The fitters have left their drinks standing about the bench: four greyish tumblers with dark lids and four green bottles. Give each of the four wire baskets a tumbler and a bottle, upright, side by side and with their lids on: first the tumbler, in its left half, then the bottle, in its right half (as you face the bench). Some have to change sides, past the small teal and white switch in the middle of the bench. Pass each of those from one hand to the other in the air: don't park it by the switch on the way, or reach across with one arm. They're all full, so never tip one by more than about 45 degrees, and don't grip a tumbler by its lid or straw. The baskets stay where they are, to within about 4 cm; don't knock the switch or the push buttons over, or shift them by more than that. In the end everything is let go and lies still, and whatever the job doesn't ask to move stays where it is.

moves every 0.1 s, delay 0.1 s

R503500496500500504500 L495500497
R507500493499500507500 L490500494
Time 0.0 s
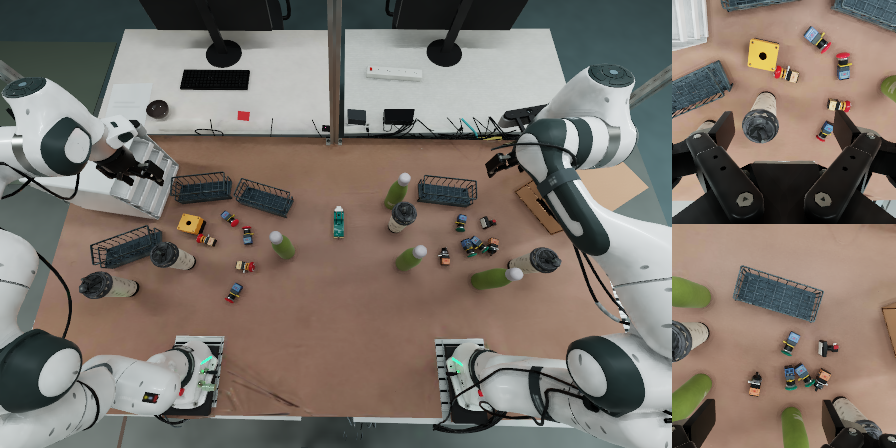C572 R626680347506600500599494515088e628620228 L360687342499600494600500498087e366620227

R515499485502499508500 L479500487503502500500
R523497478504498506500 L470499480505504500500
R529495468509496506500 L460498471510507499500
R530494461513493506500 L454496463514509499500
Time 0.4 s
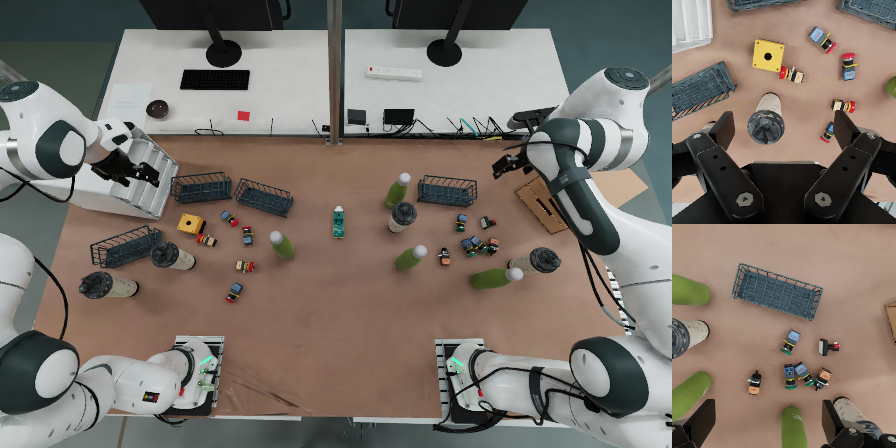C572 R631680346503600500599497515088e629620225 L355688341500600495600500497087e365620224

R532493454518491507500 L452495455517511499500
R534494449520490507500 L452495450519513498500
R536496446523489508500 L454497447521514497500
R537498445524488509500 L455498446523515497500
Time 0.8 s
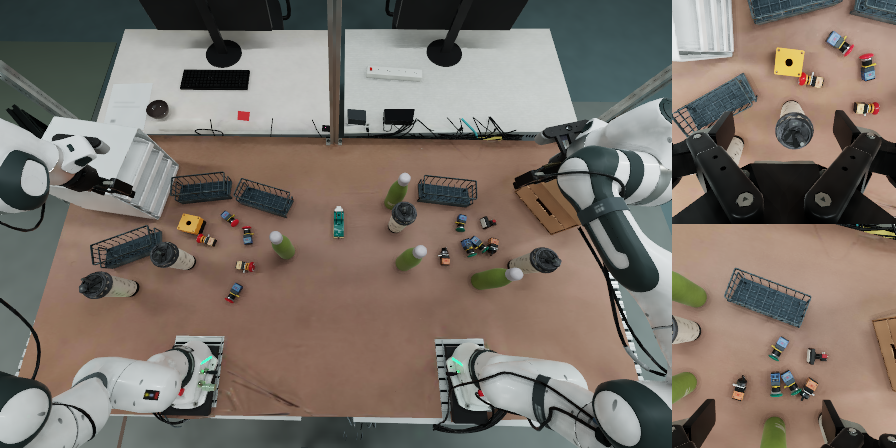C572 R644679337498599516597498523088e632618207 L339687333502599511599500487087e360618208

R539499444526486511500 L456500445524516496500
R541499445528485512500 L457500444525517495500
R542498446529484513500 L459499443526518493500
R542497447529483514500 L462498443527518492500
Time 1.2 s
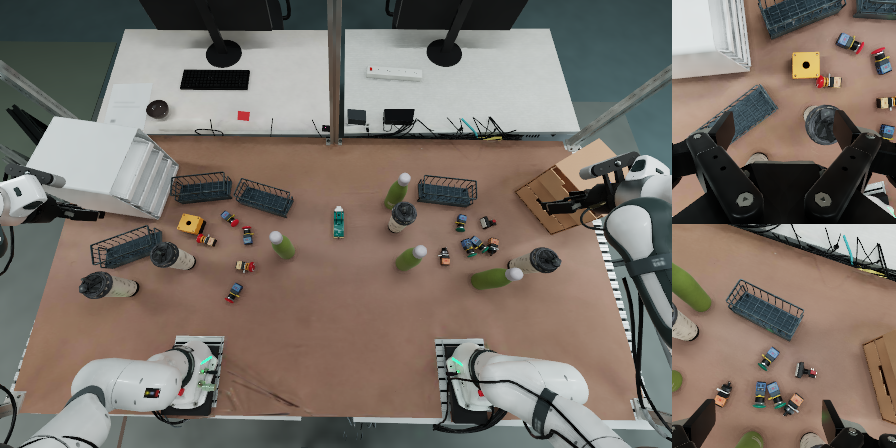C572 R659678323486592537593499536088e636621183 L321687319509594532596500473087e355622184

R539495450529483515500 L466496445527518489500
R536494454529483517500 L470495447528518487500
R534492460528483518500 L472493449528518486500
R532491463527482518500 L475491450527519485500
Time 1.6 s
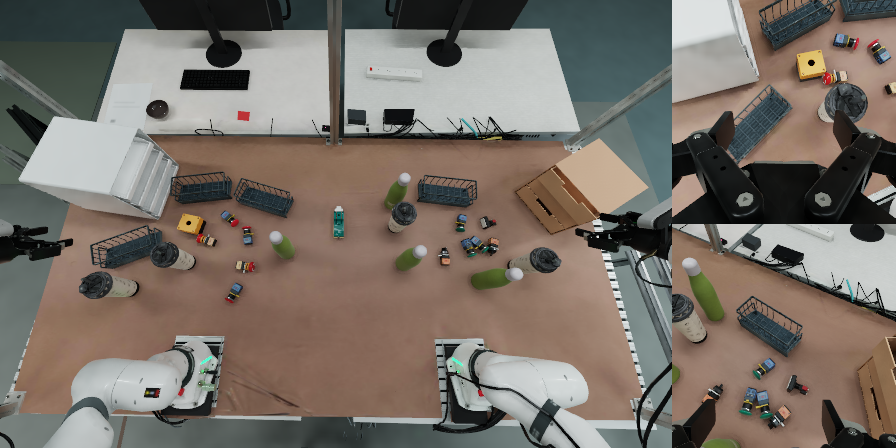C572 R678679308468577556587500550088e643630164 L304689302523583550590500457087e348632164

R531490465524482518500 L478494452526519484500
R532487466523482518500 L478496454526520483500
R531503472520484517500 L478508458524518484500
R529520477518486515500 L478519461523517484500
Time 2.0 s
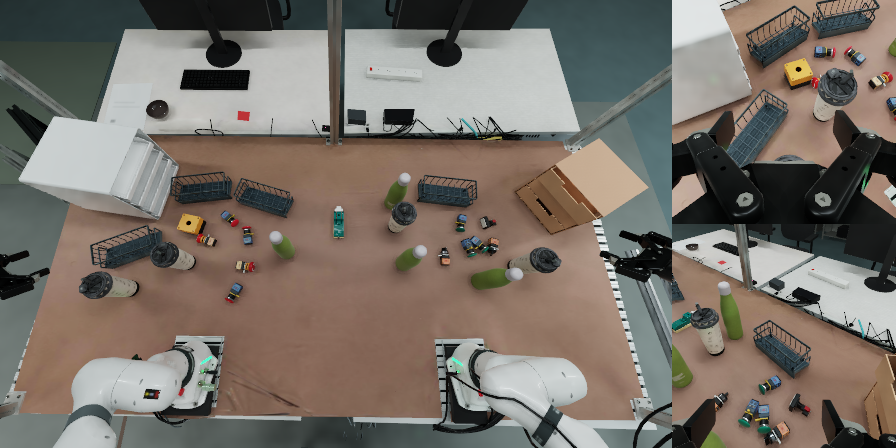C572 R691682295449558564578500563088e655640155 L292692285543566561582499443087e340646151

R522543484515488513500 L481534466520515485500
R516558488512490511500 L483544470518514487500
R511568492510491508500 L485554476515511489500
R509574493508492506500 L486562479512510492500
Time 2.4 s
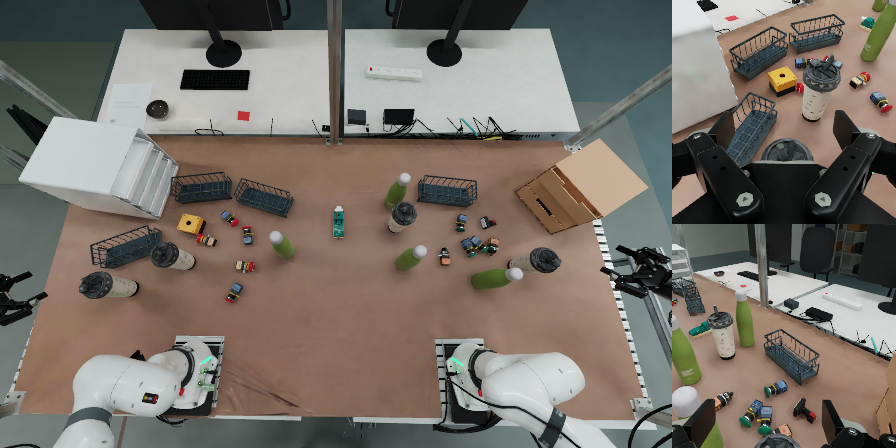C572 R700699289437543564572501570088e667647154 L285707272559548564574498433087e331658146

R507576496506494504500 L489568485509508494500
R507578499506496503500 L491571489508507495500
R507580503506498502500 L495573495506505497500
R506581506505498502500 L497575500506504498500
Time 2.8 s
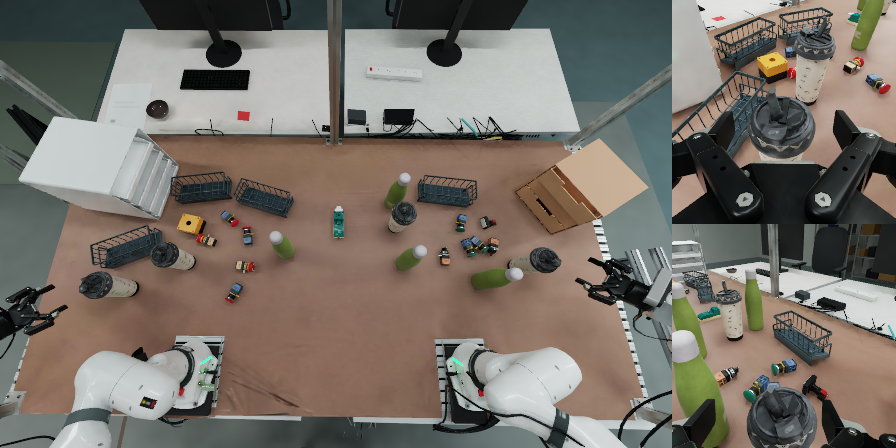C572 R703726285432540561568502574088e677655156 L281730265566541563570498429087e323669145

R504577508505499502500 L498570504505502499500
R503574511505499501500 L498566508505501500500
R502561512505500501500 L497553509504501500500
R502550512505500501500 L497543510504501500500
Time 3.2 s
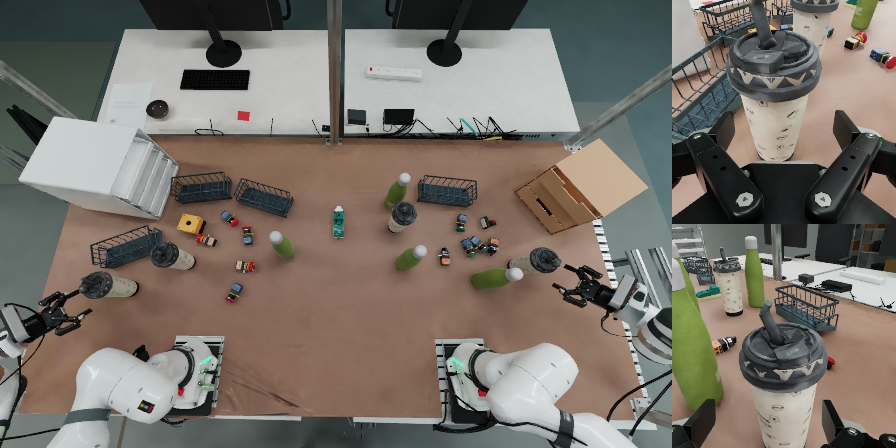C572 R703752283431540560567502574088e687665158 L282754263568539562569498427087e317679145

R503534511505500501500 L496530509504501500500
R504524510504500500500 L495522508504501501500
R504512510504501500500 L495512508503500501500
R504505509503501500500 L496506507503500501500
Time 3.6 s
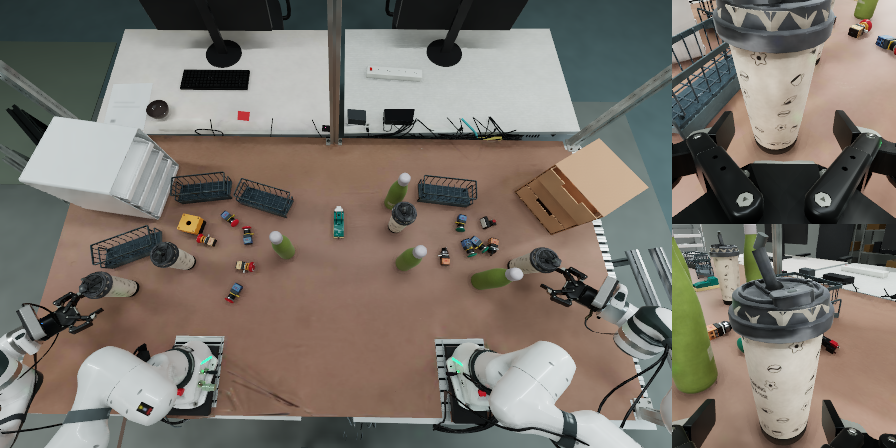C572 R703764284431539561567502575088e692672159 L282764264568538563568498427087e313685146

R503501508503500499500 L497502507503500501500
R503500508503500499500 L497501507503501501500
R502500508503500499500 L498501507503501501500
R502500508503500500500 L498501507503501501500
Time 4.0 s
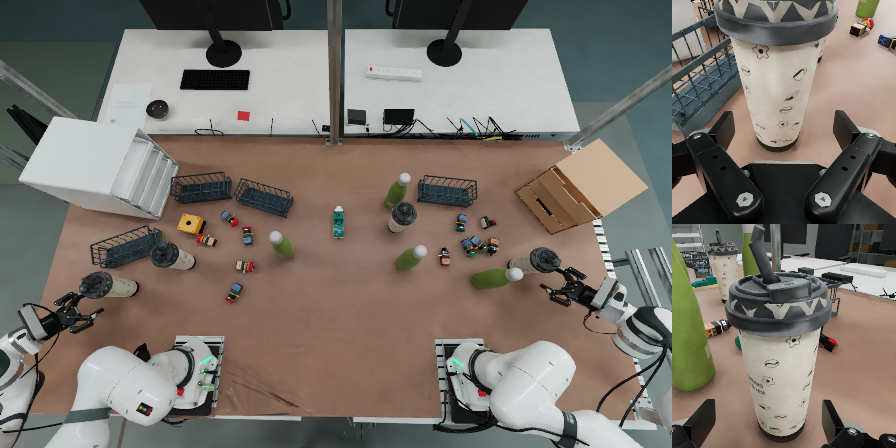C572 R703765284431539561567502574088e692674159 L281765264568538563568498427087e313686146

R501499508503500500500 L498500507
R501499507 L498499506
R501498505 L498498504
R501498502 L499497501
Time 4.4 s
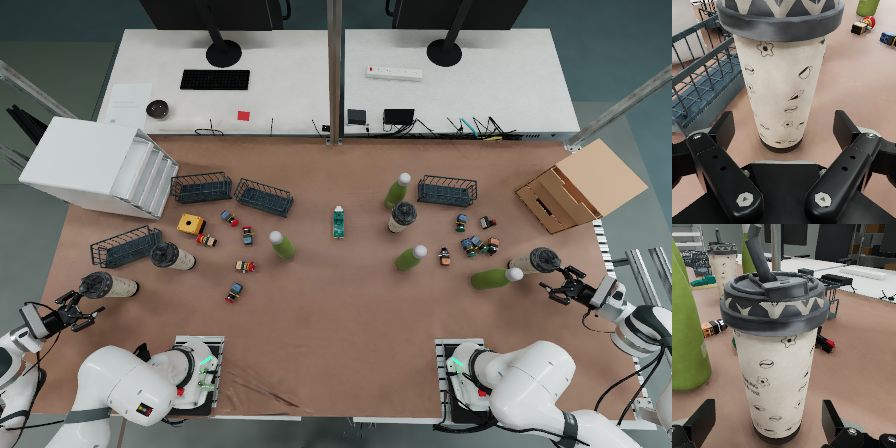C572 R703765286431538562567500575088e693676159 L281765265568537563568500427087e312688147

L500497499
L501497498
R500499498 L501498497
R499499498 L502499497
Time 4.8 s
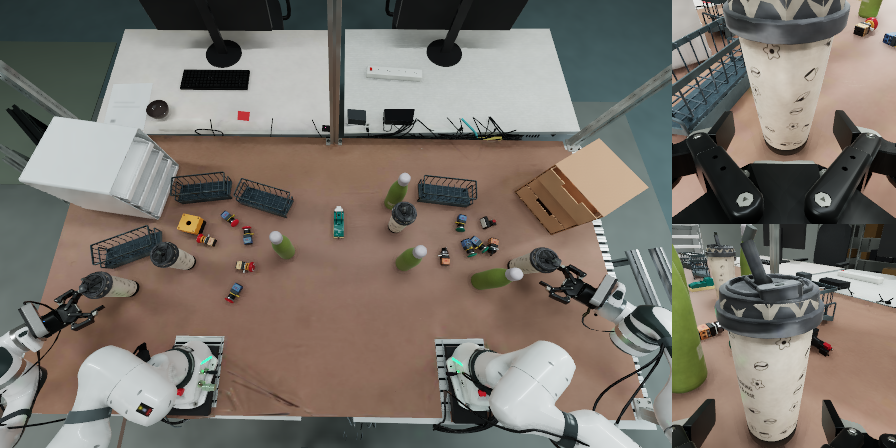C572 R704765287431537562567499574088e693677159 L280765266568536564568501427087e312690147

R499499497 L502499496
R499500497 L502500496
R499500497 L502500497
R499500497 L501500498
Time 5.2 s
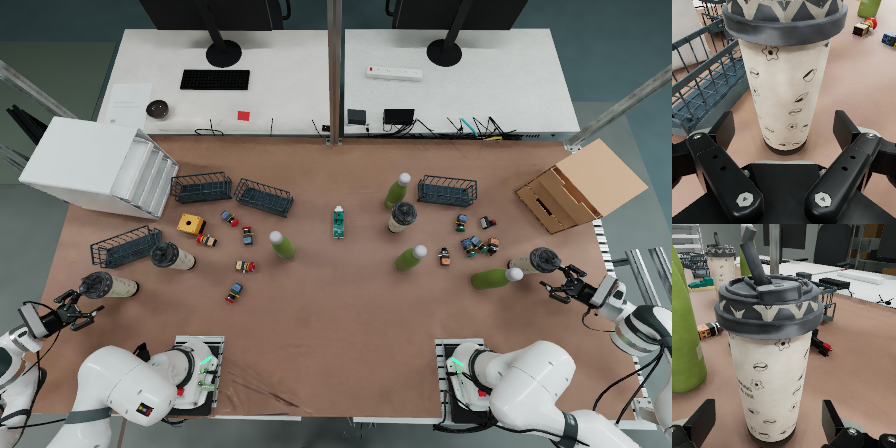C572 R704765287431537562567499574088e693677159 L280765266568536564568501427087e312690146

R498500498
R498500498
R498500498
R498500498
R498500498
R498500498
R498500498
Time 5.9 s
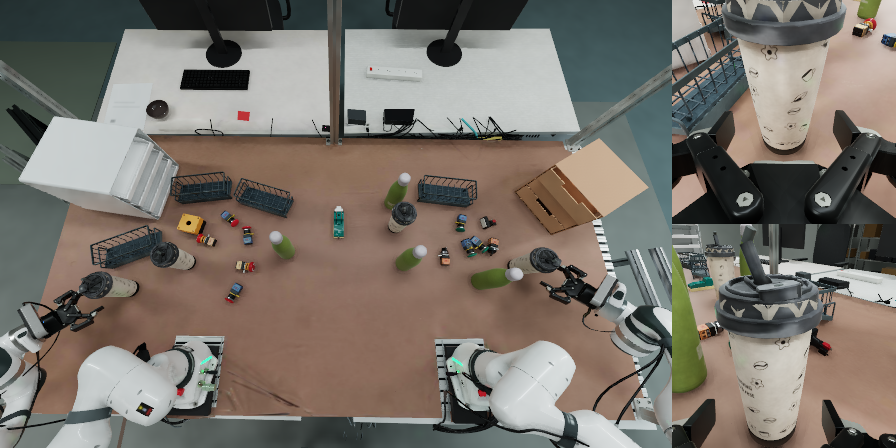C572 R704765287431537563567499574088e693677159 L280765266568536564568501427087e312689146

R498500498
R498500498
R498500498
R499500498
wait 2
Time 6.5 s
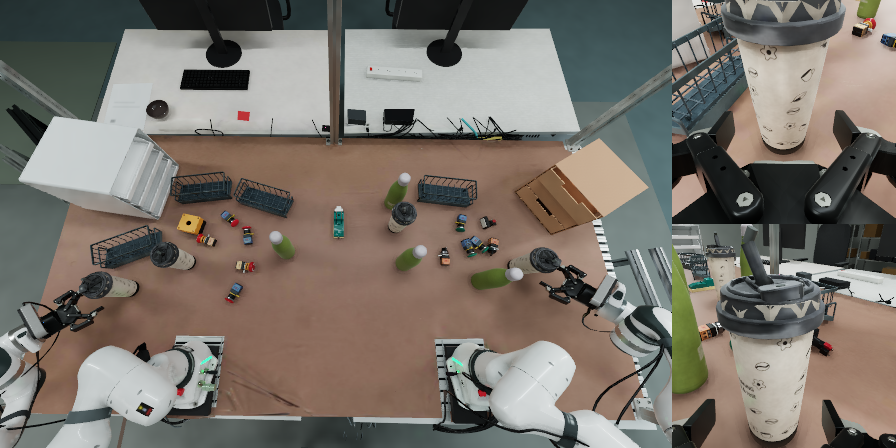C572 R704765287431537562567500574088e693677159 L280765265568537563568500427087e313689146

hold
hold
hold
hold
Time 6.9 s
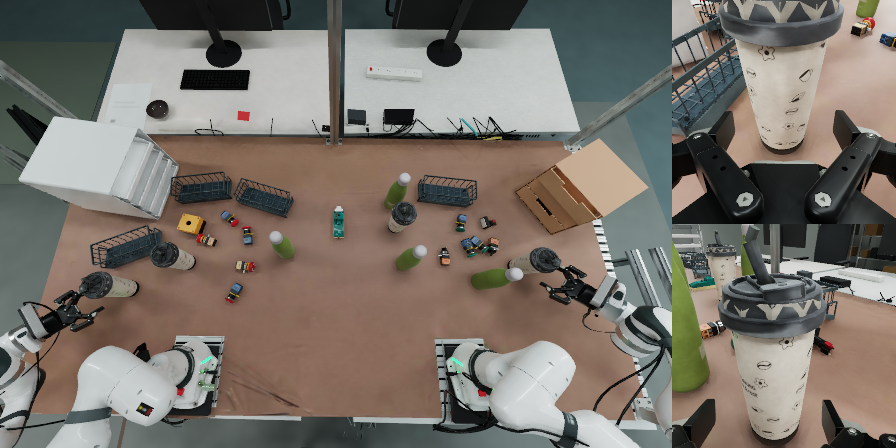C572 R704765286431537562567500574088e693677159 L281765265568537563568500426087e313689146

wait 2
R492500507 L507501507
R485501514 L514501513
R473502525 L525501524
R466504534 L533502532
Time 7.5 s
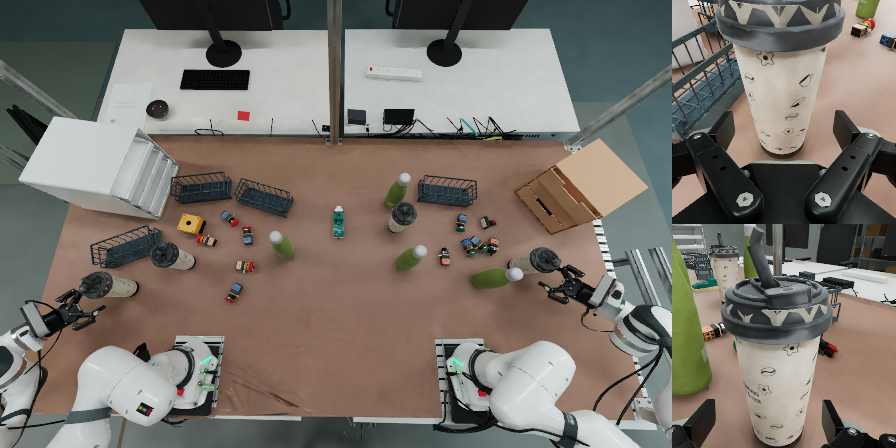C572 R701764287430537561566500575088e693676159 L283765267569537563567500426087e312689146

R467504535 L533502531
R471503533 L529502527
R484502524 L518502516
R493502515 L508502507
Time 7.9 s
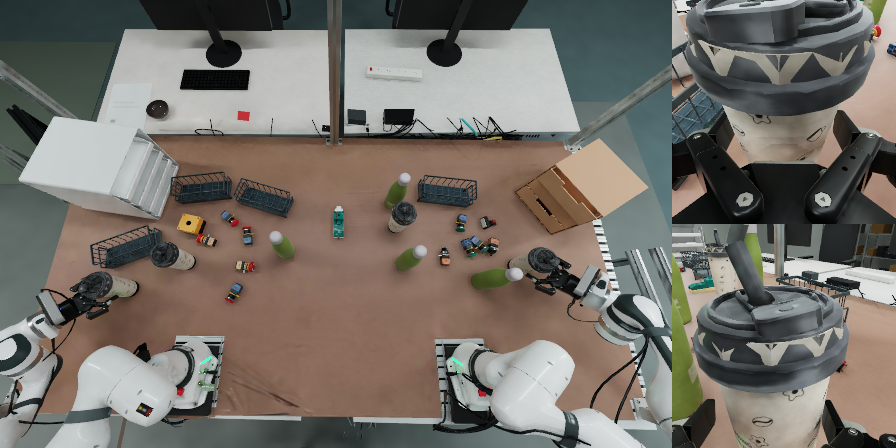C572 R691765295430538560565500576088e695676161 L293764276569536563567500426087e312689147

R500501509 L501503502
R502501507501503501500 L498503500
R502501507501503501460 L498503499499498501460
R503501506501503501460 L498502499499498500460
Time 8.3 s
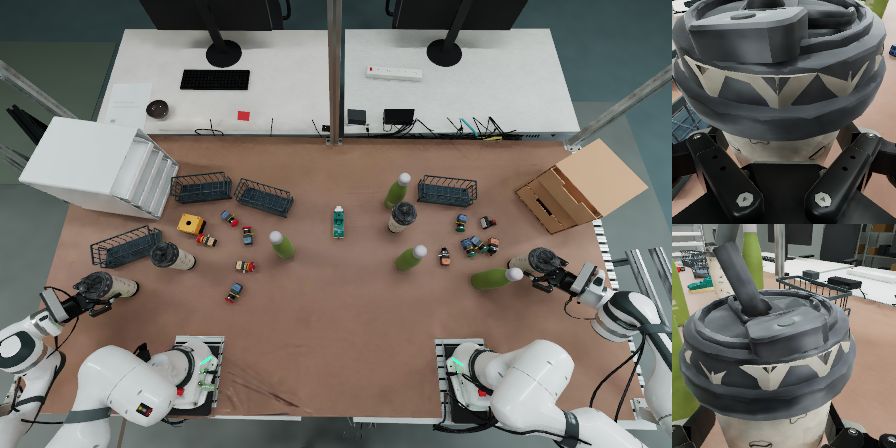C572 R690765297430538560565500576087e695676162 L294765277569537563567500426087e312689147

R502501505502502501460 L499501498500499500460
R501501504502501501460 L500501498500499500460
R501494504502501501460 L500496498500500500460
R500487504502501501460 L500490498500500500460
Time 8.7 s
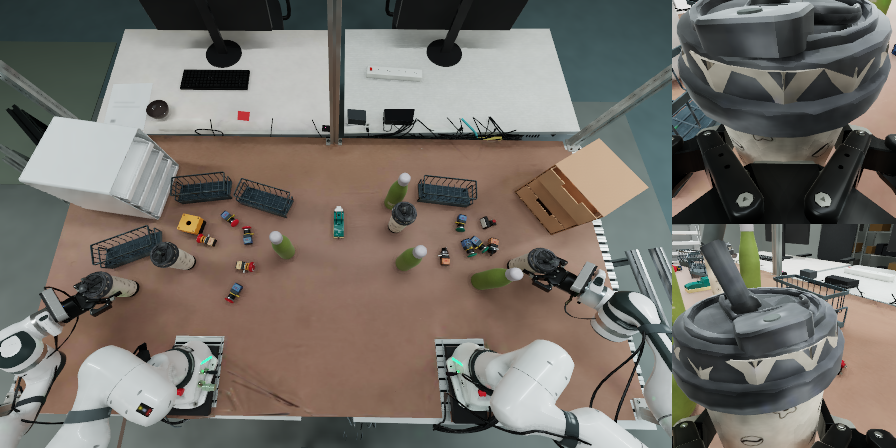C572 R690765297431539561566500575078e695676162 L293765278568537563568500427078e312689147

R500467504 L500478498
R501448504 L500466498
R501423505 L500446499
R499408504 L501431499
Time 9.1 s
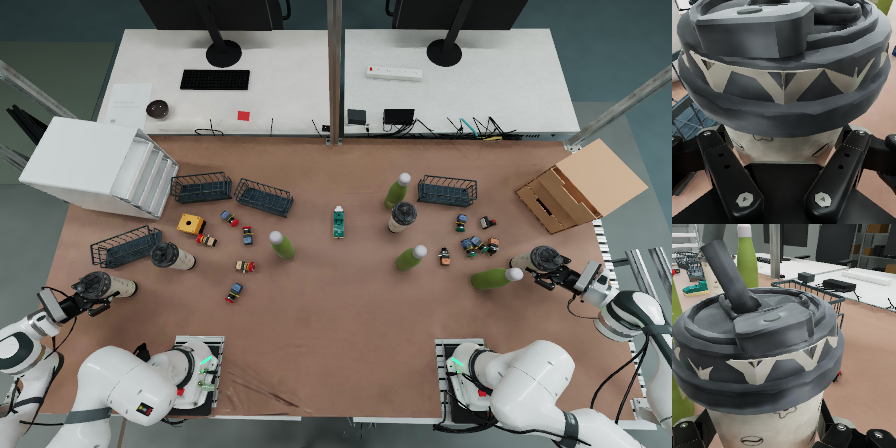C572 R691759299431538562567500575078e694675161 L293762278567538563569500427078e313687146

R496405514 L501419504
R494409524499498501490 L500413509
R489422544499497501490 L496415517502500498490
R487431560499496501490 L493419524502499497490
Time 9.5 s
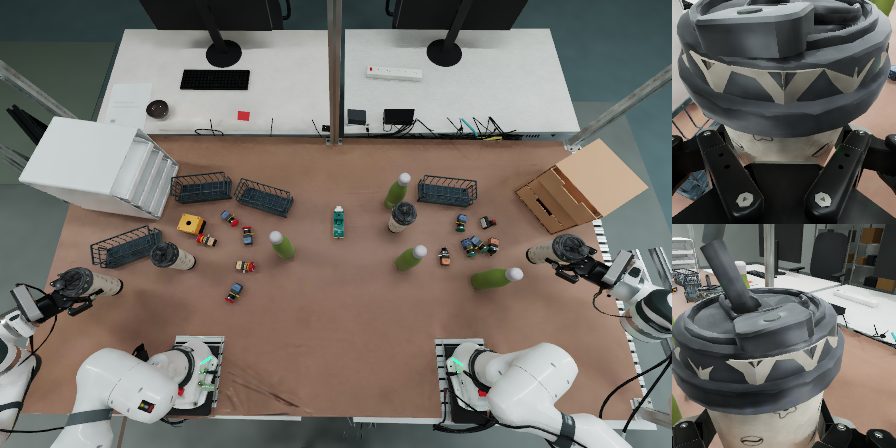C572 R691732304432538563568498574078e689669159 L291743279566540563569501427078e317681145

R485447575499496502490 L488430532502497497490
R486459586500497502490 L483440539503495497490
R482473591 L474457551503491497490
R479481592501498502490 L467469562504488497490
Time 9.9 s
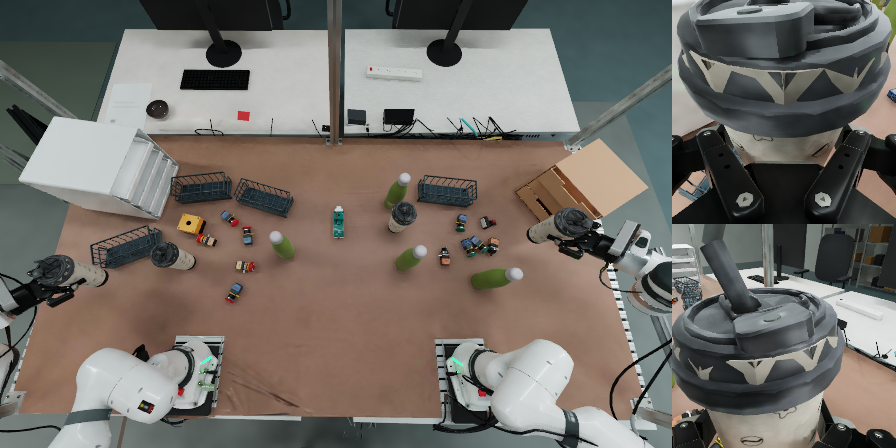C572 R684719323430539560565500576078e695664171 L289727287563541565572500430078e316676147

R472486588 L464477567504486497490
R469489585501498502490 L464480568504485496490
R461489580 L468491558504486496490
R455488577 L471501547503488496490
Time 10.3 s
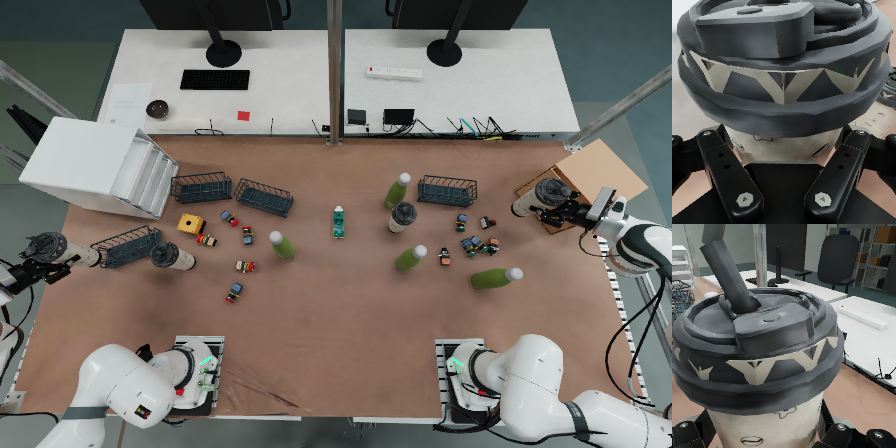C572 R673718347428539558563500578078e702665194 L281724305553541574581501442078e308675155

R446487571501499502490 L478507529503491496490
R439487566 L483510516503494496490
R432491559501499502490 L487506508503497497490
R428496553 L490502505504498497490
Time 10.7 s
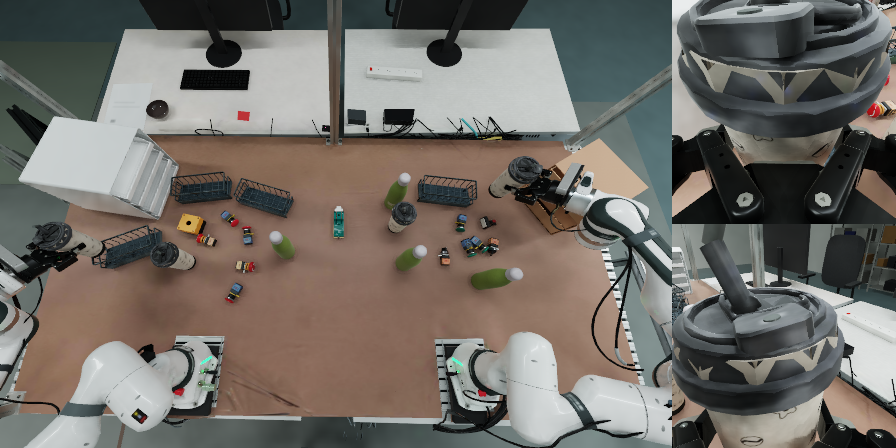C572 R654718367427539556561500579078e703666214 L277731314546541578586500449078e304676160

R426504545501499501490 L491494506505499498490
R425511540 L492489508505500499490
R429516532 L493486509506500500490
R433518527 L493485509506500500490
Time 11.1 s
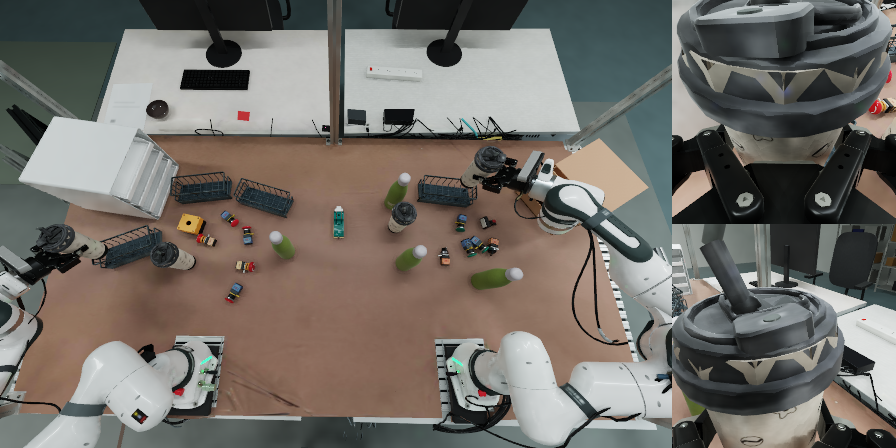C572 R629723378426540555559500580078e700667231 L276734313546542579587498450078e303677160

R445515521502500503490 L493485509506500500490
R455512516502500504490 L494485509506501499490
R470505513502500505490 L495485509505501499490
R481500512503501505490 L496487507505500498490
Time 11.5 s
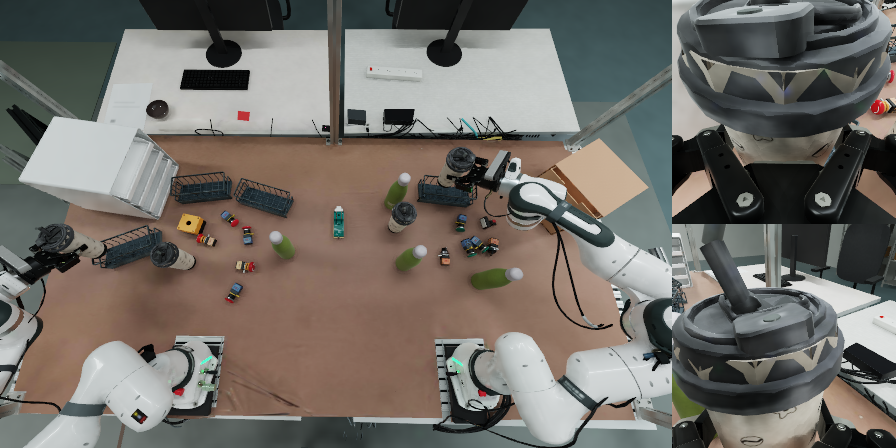C572 R610731382426542553558499581078e695669243 L275733314545541579587500450078e303677161

R491495512503501505490 L498489505504500498490
R497491511503502504490 L500493502503501498490
R499489511503501504490 L501496500
R499489511503501504490 L501498499
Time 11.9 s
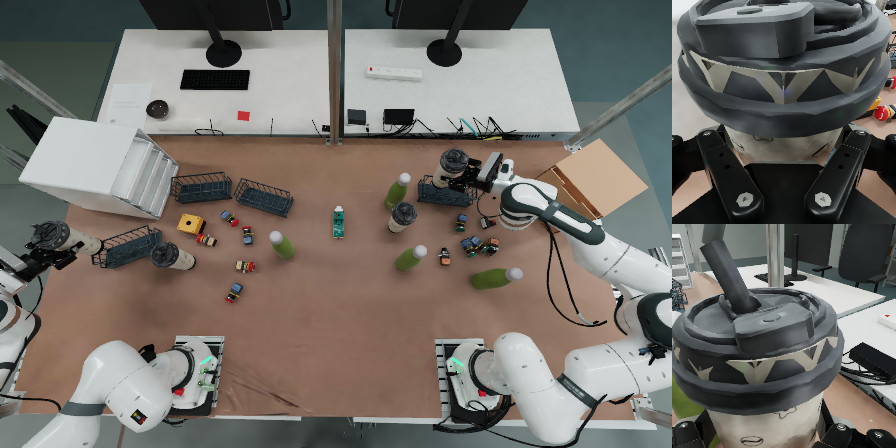C572 R607733382426541553559501581078e694671245 L274731315546539580587500450078e302677162

R498489510503501504490
R499489510503501504490
R498489510503501504490
R498490509503500503490 L501501498
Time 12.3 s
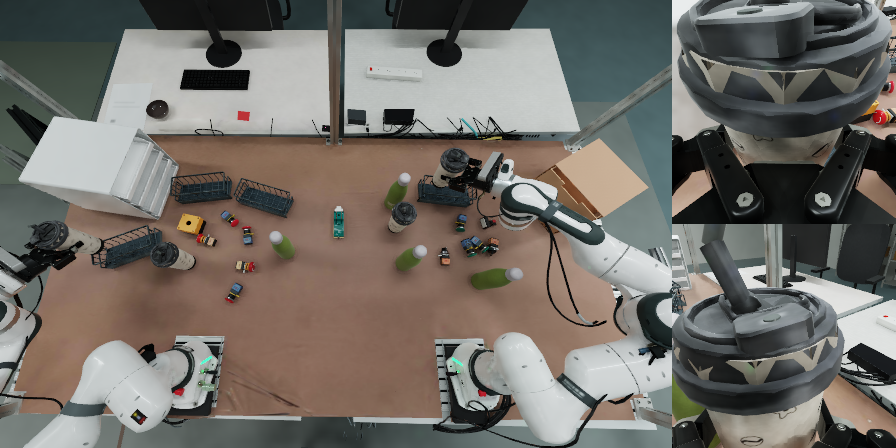C572 R607733383426540554559501581078e694672246 L274730315547536581587500450078e302679161

R499492507503500502490 L501502498
R499496505 L500502498
R499499502 L500502498
L500502498
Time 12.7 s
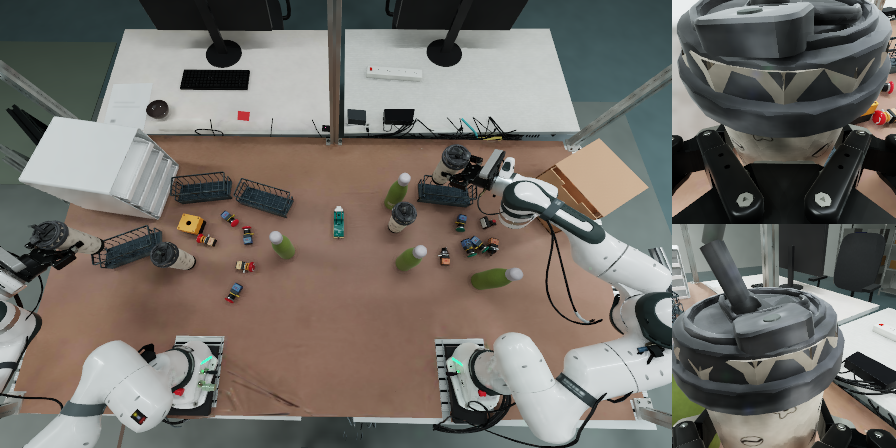C572 R607731385425537555560500580078e695674246 L274730316547536581586500450078e302679161

L500502498
L500502498
L500502498
L500502499
L501502499
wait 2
R501500498 L501504500
R501500497 L501506500
R502503496 L501513500
R502505495 L501520501
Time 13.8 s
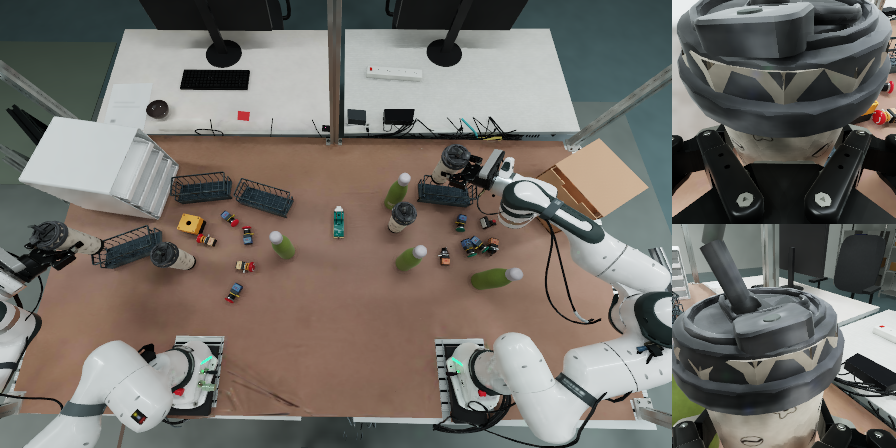C572 R607730385425537555559500580078e695674246 L274730315547536581586500450078e302679161

R503512494 L501530501
R503519493 L501537502
R503529493 L501544504
R501536494 L499548507
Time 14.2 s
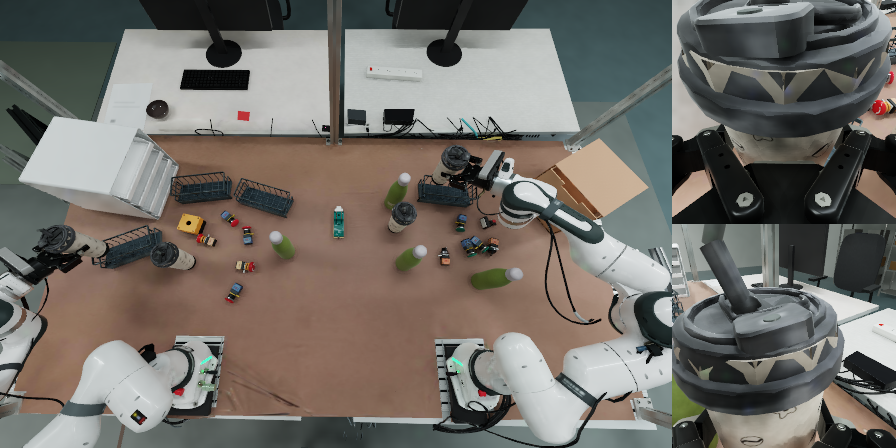C572 R608733385426538555559500580078e695675247 L275738313547538580586499449078e301681161

R499544495 L498543508
R497549497 L497537510
R496546498 L496523510503498500490
R496540500 L496513510503498500490
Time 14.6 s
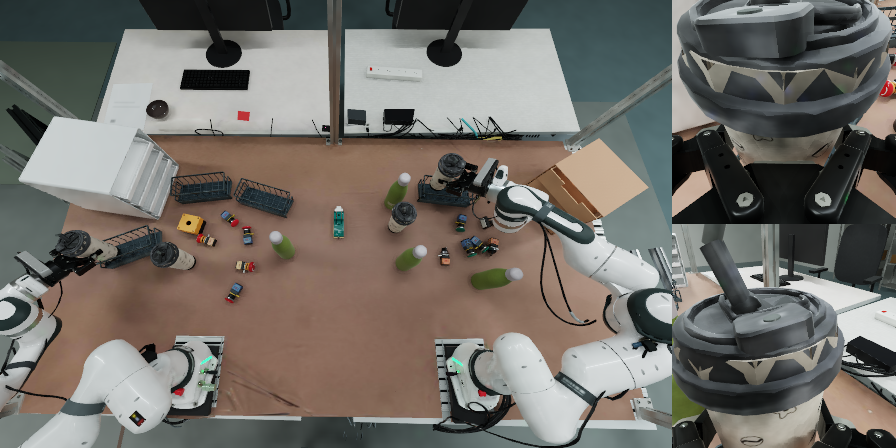C572 R608745383426539555560500580078e696680248 L276751313548539579586499449078e299684163

R498526502 L496506508502498500490
R500514503 L497505507
R502507502 L498504505501498500514
R502505500 L500504504501498500509
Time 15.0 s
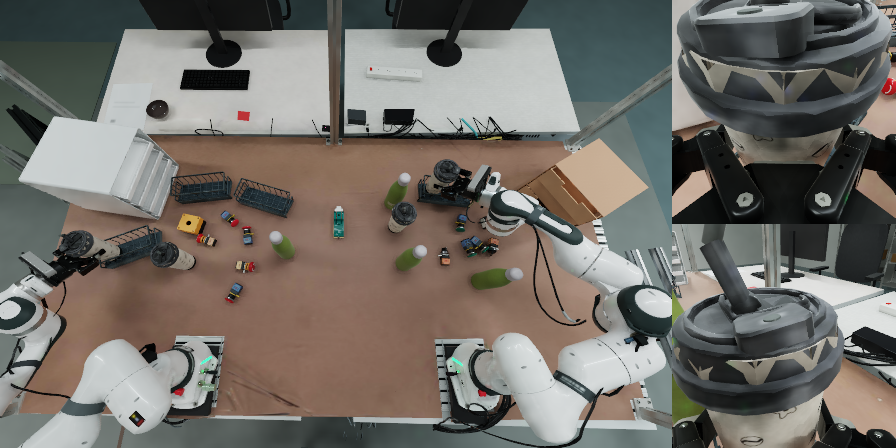C572 R607753383425537555560501580078e697687249 L276753313547538579586500449078e299686163

R503504498501499499514 L497503498501498500509
R503504496501499499510 L494502493502499500507
R507503493501499499510 L485499477
R511503490501499499506 L478497462
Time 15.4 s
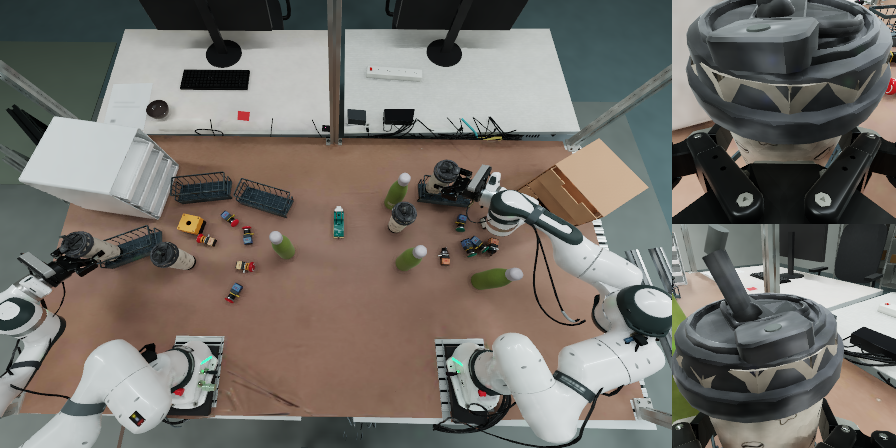C572 R608752383425537555560501580085e697687249 L275752312547538580586500449087e300686162

R522503481 L475479457
R530503472 L475463458
R535494462 L484441472501502500500
R539485456500497499500 L492427486499504499500
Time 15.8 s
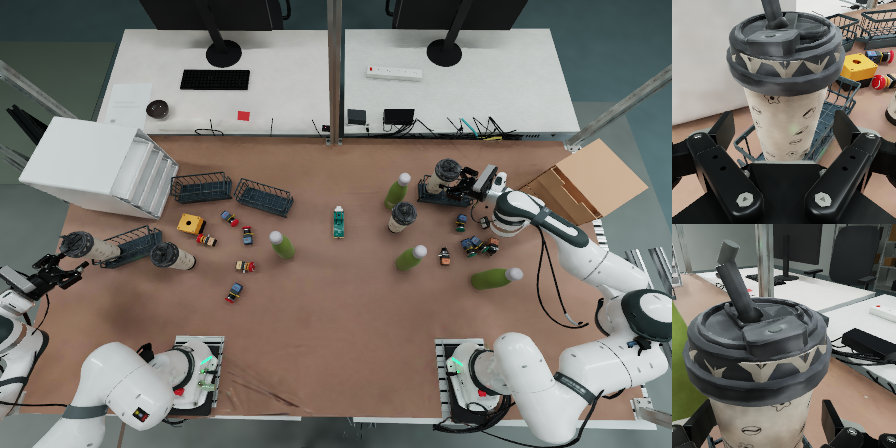C572 R613750382426536557562500579088e699687245 L268744300547536581586502449087e305685155

R531464460499496498500 L505420497498508498500
R520449464498496497500 L514420502496511497500
R507439471497496496500 L531433502495515498500
R497438476494496494500 L543446501495517498500
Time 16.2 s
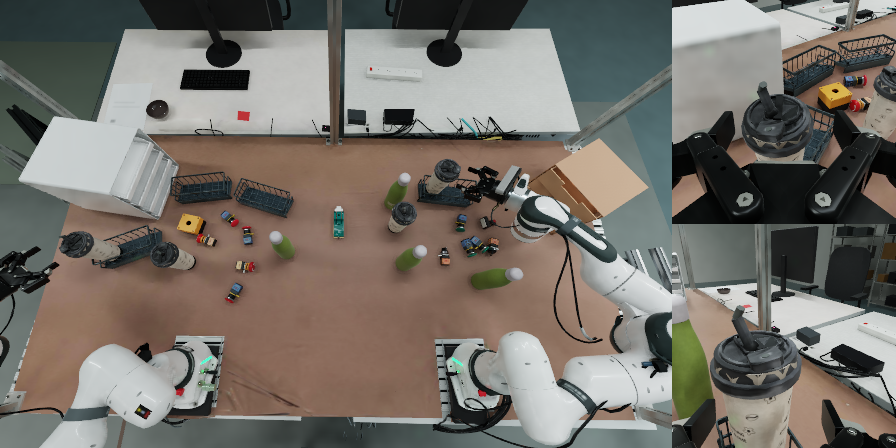C572 R624734377425530559562498579088e704683233 L270717297554534577581504441087e309680153

R487445482492495493481 L561471501495520498500
R482452487490494492481 L573491502496522497500
R472468494489493490482 L581516503496522497500
R467480501488492489500 L585532504497521497500
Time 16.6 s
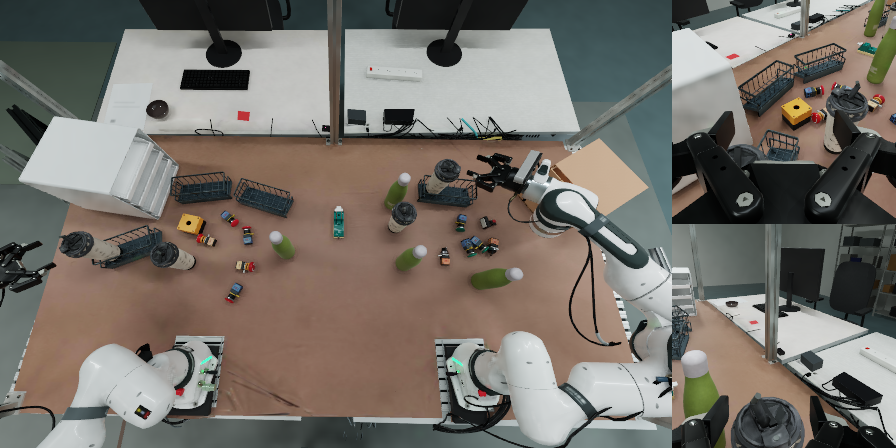C572 R620709375423530557558496581069e702670228 L288704296570536562566503425087e309674154

R455498507487489487500 L583548504498520498500
R445511511487487486500 L578561503498518499500
R435518507487484484500 L570573502498516500500
R432522501488483482500 L563579504498514500500
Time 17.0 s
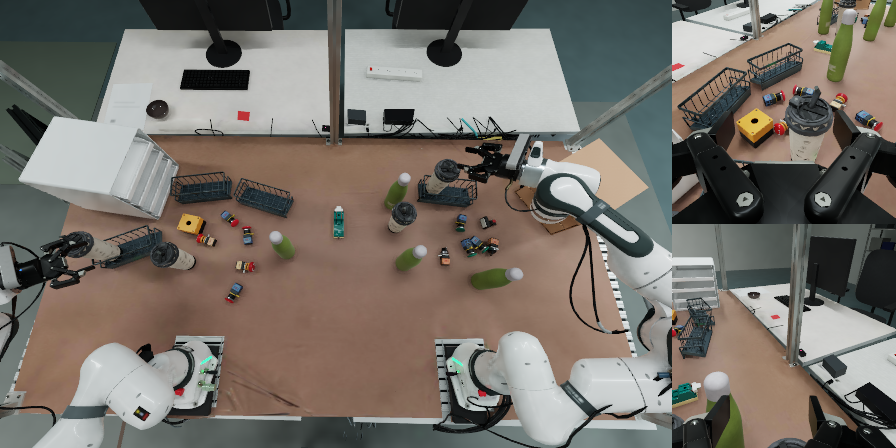C572 R605701376419539545547497588069e694659236 L312715296582536545548501412087e306675157

R437527490489483480500 L554584505499511500500
R445531482490483478500 L547587506499510501500
R462542478491486478500 L533585506500506501500
R476552478492488479500 L522581506500504500500
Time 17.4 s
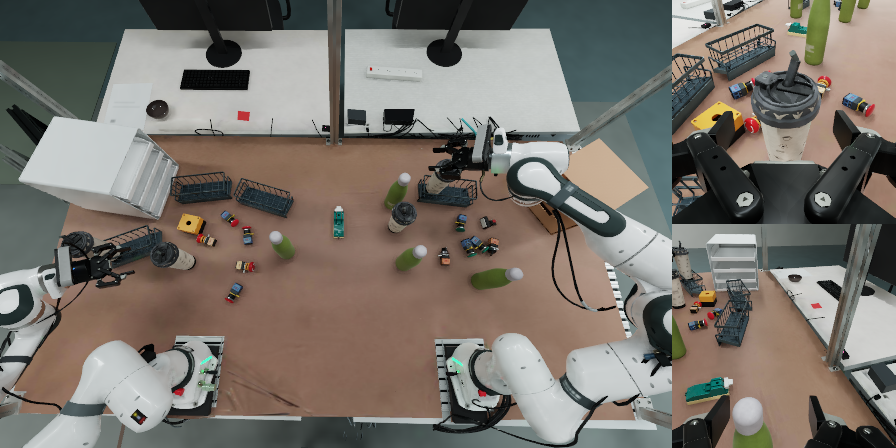C572 R579703373417550525528498596069e682654248 L328739295587537533535500406087e301679162

R494555484493492482500 L512568505
R505554489494494485500 L506557505
R513546494495496487500 L501543505
R517539497495497489500 L498534506
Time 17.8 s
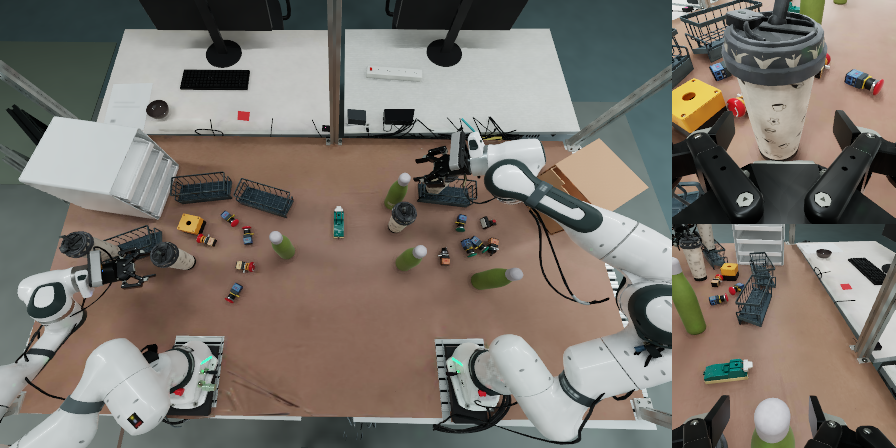C572 R570713368421559516518498598069e675652253 L333758295588537530532500405087e297684167

R517530499496498490500 L498524506
R516523500497499491500 L499517506
R516520500497499492500 L499513505
R515519499497499492500 L500512505
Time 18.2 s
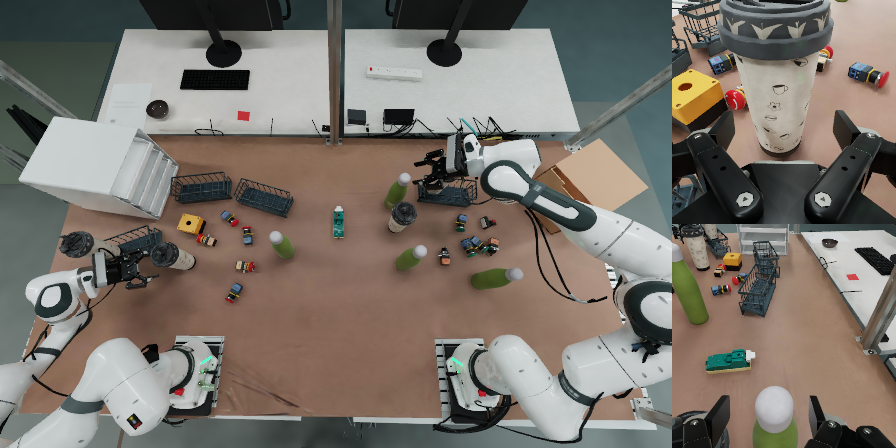C572 R571717368422561514516499599069e675652254 L333762296588536530533500405087e296687168

R516519499497499492500 L499512504
R515519499497500492500 L500512504
R513516500497501494500 L500511504
R509510500498501495500 L501507504
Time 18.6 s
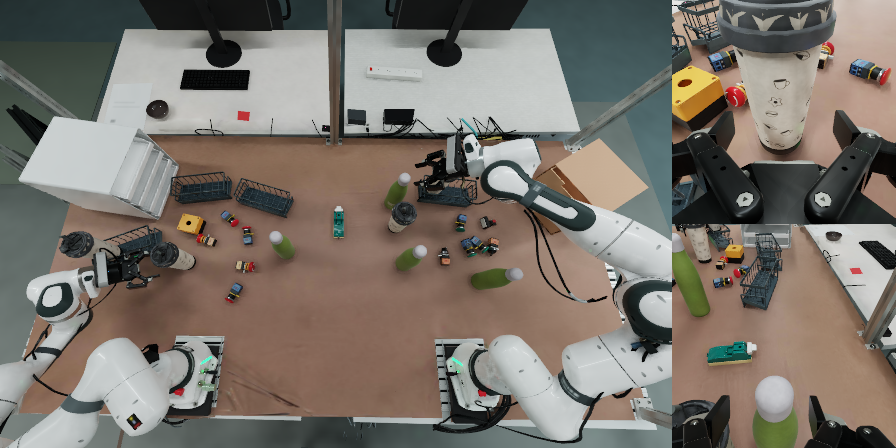C572 R573720368424564512515499599069e674652254 L332764296588537530533500405087e296688168

R505504499498501497500 L500503503
R502500499
hold
hold
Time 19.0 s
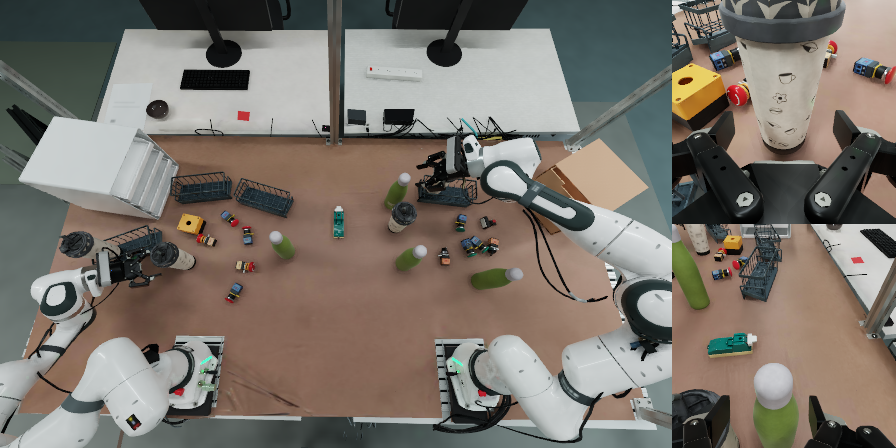C572 R575722368426566511515500599069e674652255 L333765297588536531533501406087e295690169

L500500498
L500500498
L500499498
L500499498
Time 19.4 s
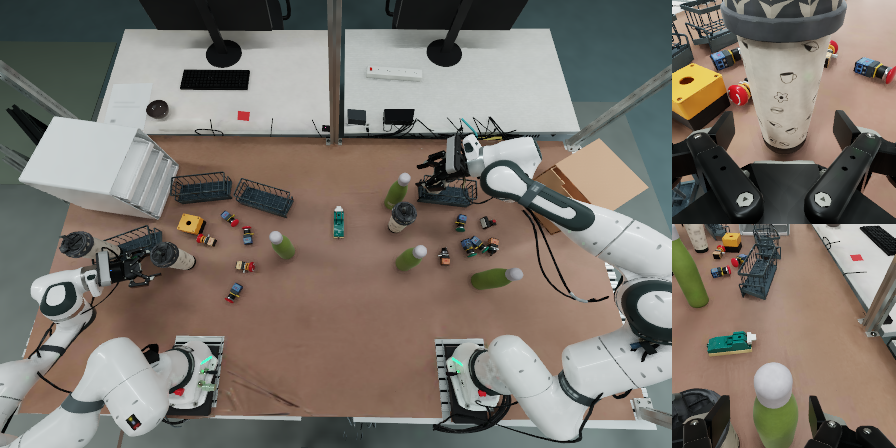C572 R575721368427567512516500599069e673651254 L332765297588536531533501406087e295690169

L500499498
R498500499 L500499498
R498500499 L500499498
R491506500 L509499501
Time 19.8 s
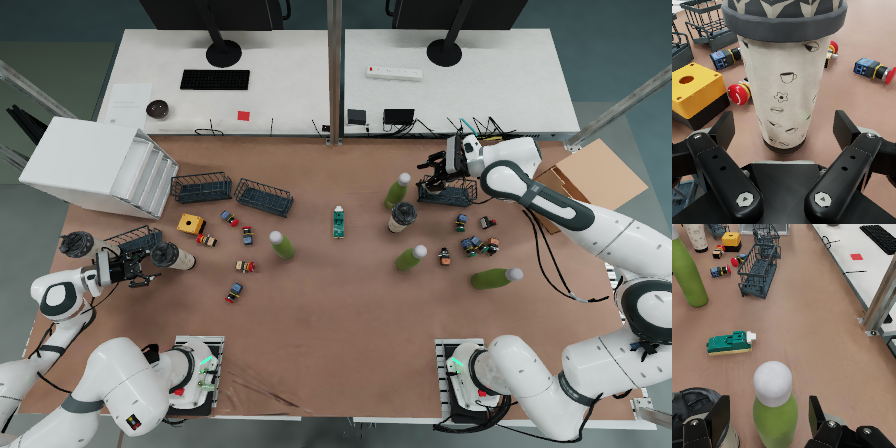C572 R575722368427567512516500599069e673651254 L332765297588536531533500406087e295690169

R485512501 L518499504
R474522504 L534499510
R465529507 L547499516
R465528509 L548500517
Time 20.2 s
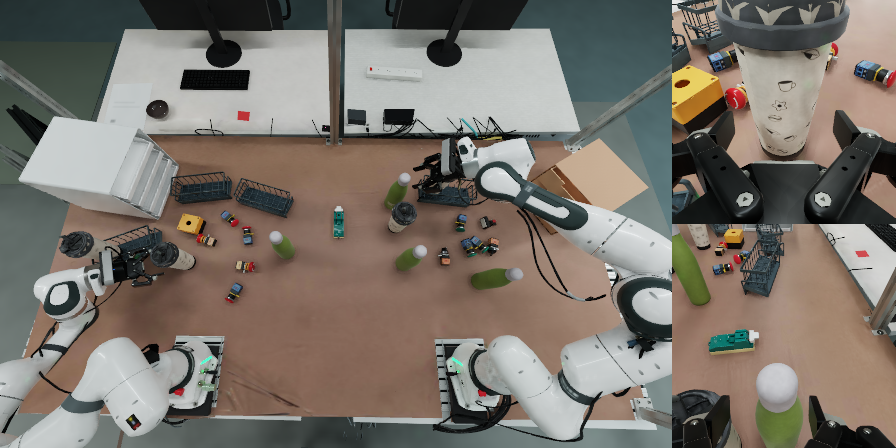C572 R571726367428568510515501599069e671652256 L337765298588537531533500406087e295690169

R467524510502501502500 L544501515
R479514510502501503500 L529502509
R489505510501502504500 L516502505
R497500511501502504500 L507502502
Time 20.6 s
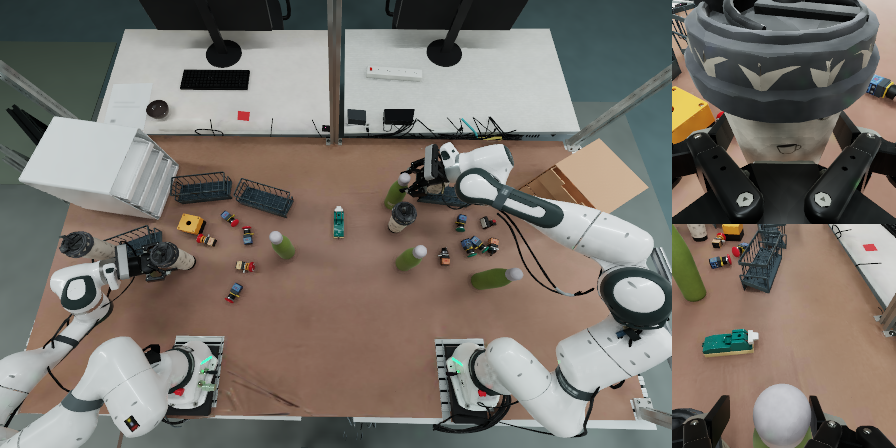C572 R563733367429569510514501599069e667653261 L348765302588537530532500405087e293690172

R500498511501502504500 L503502500
R500498510501502504460 L503502500500499500460
R499498508501501504460 L502502500500499500460
R498498507501501504460 L502502500500499500460
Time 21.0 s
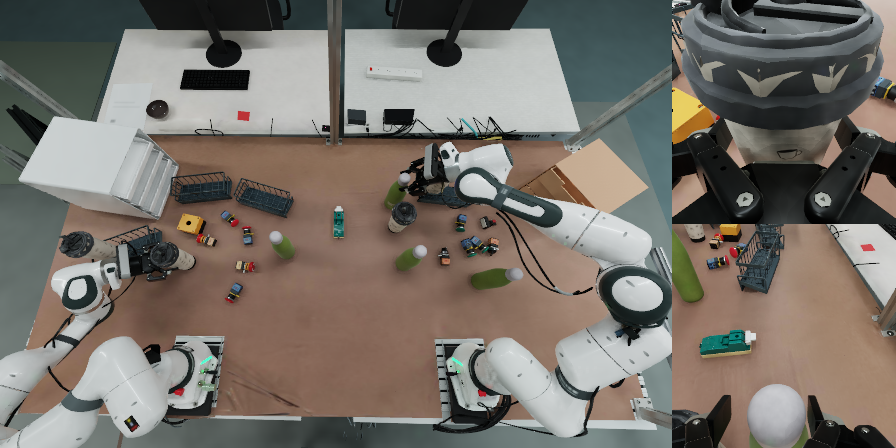C572 R563733368429569511515500599059e667654262 L348765302588537530533500405082e293690173

R498497504501501503460 L502501499500499500460
R497490501501500502460 L502496499500499500460
R498483499501500501460 L502490499500499500460
R499463499501500501460 L502474499
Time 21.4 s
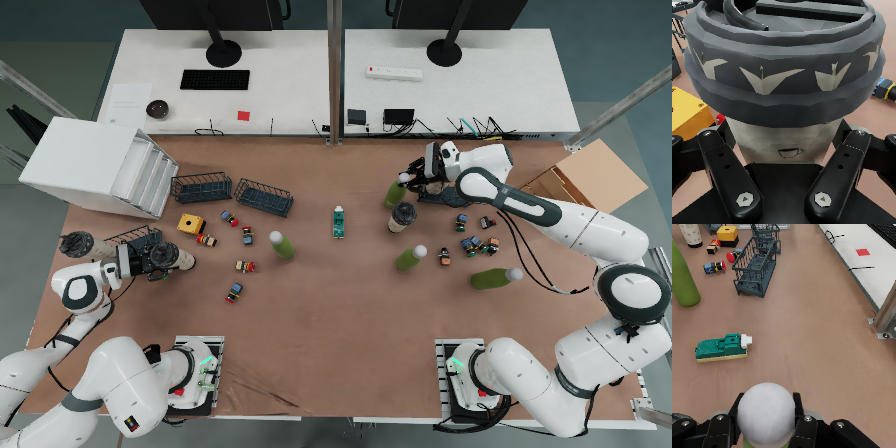C572 R563733370427567511516500599042e668656263 L348765303588537530533500406078e293690172

R500444499 L502459499
R502422498 L503436500
R505409495 L504421499
R513403493499500496490 L508414507
